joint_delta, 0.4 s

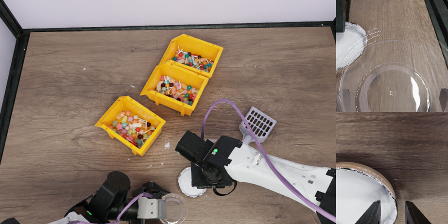R joints 52 104 66 -51 0 52, 194 -57 22, 0 1 -100, -1 -100 -1, 22. L joints -40 79 7 32 44 29, 116 60 25, -3 -88 -48, -100 2 3, 82. Camera 32 59 849, 41 -1 -91, -3 -100 0

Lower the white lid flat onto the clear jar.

R501500490513500501499 L500500500500500500495
